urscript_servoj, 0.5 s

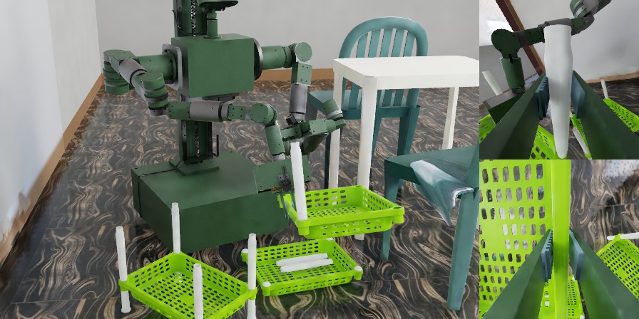R joints -8 90 13 -42 56 72 68, 746 -122 442, 47 -1 -89, -36 -91 -18, 17. L joints -110 -106 106 -106 -66 71 74, 509 -30 591, 16 -99 6, -90 -17 -41, 23. Camera 1907 -905 1111, -83 44 -34, 47 88 0
servoj([-0.1452, 1.5781, 0.2189, -0.7328, 0.9725, 1.2538, 1.1892]) # right
rq_move(205) # right
servoj([-1.9116, -1.8561, 1.8443, -1.8547, -1.1535, 1.2387, 1.2851]) # left
rq_move(187) # left

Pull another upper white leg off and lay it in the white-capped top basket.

servoj([-0.1396, 1.5866, 0.2222, -0.7230, 0.9745, 1.2592, 1.1825]) # right
rq_move(255) # right
servoj([-1.8640, -1.7855, 1.9562, -2.1188, -0.9745, 1.2072, 1.0105]) # left
rq_move(255) # left
